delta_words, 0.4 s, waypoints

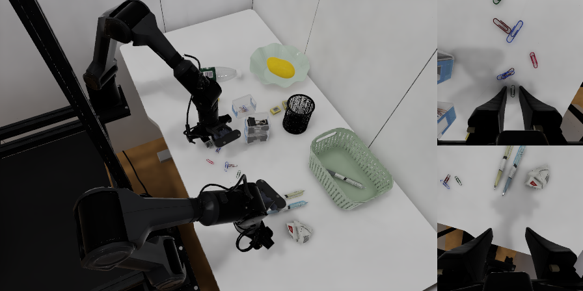R 67 775 267, 9 99 15, 66 5 -75, 64. L -31 867 577, 1 100 0, -85 1 -52, 22. Camera 883, -1 84 54, 100 1 0

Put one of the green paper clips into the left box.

R right 0 tipaway 0 open 1 L left 1 down 7 away 3 tipleft 1 close 2
